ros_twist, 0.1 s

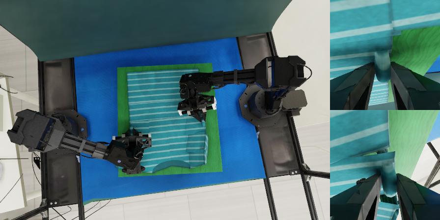R -41 -158 134, -59 -34 -73, -3 -90 44, 12. L -53 148 112, 58 9 -81, 5 99 15, 12. Camera -160 19 1050, 19 -3 -98, -13 -99 0

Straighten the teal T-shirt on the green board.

right_twist: {linear: {x: 0.000, y: 0.002, z: 0.009}, angular: {x: 0.00, y: 0.00, z: 0.00}}
right_gripper: {position: 0.000}
left_twist: {linear: {x: 0.000, y: 0.003, z: 0.003}, angular: {x: 0.02, y: 0.01, z: 0.01}}
left_gripper: {position: 0.000}
